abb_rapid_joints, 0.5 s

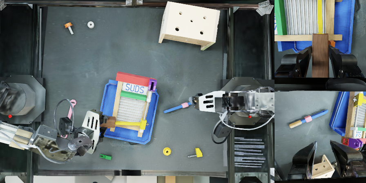R joints 1 -37 51 -1 53 -92, 5 -225 158, 1 38 -92, -8 92 38, 32. L joints -25 1 27 28 56 153, -84 103 115, 28 -30 -91, -92 18 -35, 36. Camera -4 -1 859, 5 -2 -100, 1 -100 2
T_ROB_R: MoveAbsJ [0.9,-37.3,50.7,-1.0,52.8,-92.5], vmax, fine, tool0;
T_ROB_R: g_MoveTo 32.3;
T_ROB_L: MoveAbsJ [-25.5,0.7,27.2,27.9,55.6,152.9], vmax, fine, tool0;
T_ROB_L: g_MoveTo 35.7;

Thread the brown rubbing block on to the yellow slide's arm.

T_ROB_R: g_MoveTo 31.4;
T_ROB_L: MoveAbsJ [-24.8,1.8,25.7,26.9,56.1,153.5], vmax, fine, tool0;
T_ROB_L: g_MoveTo 0.0;
